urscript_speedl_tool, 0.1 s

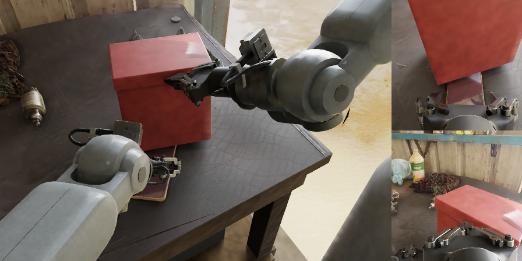R -53 510 554, -71 47 53, 60 0 80, 0. L -92 682 494, 8 76 64, 99 0 -12, 89. Camera 714, 0 76 65, 100 0 0

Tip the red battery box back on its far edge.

speedl(in_tool([0.021, 0.023, 0.019, 0.00, 0.00, 0.00]), a=5) # right
rq_move(255) # right
speedl(in_tool([-0.010, -0.006, 0.035, 0.00, 0.00, 0.00]), a=5) # left
rq_move(0) # left
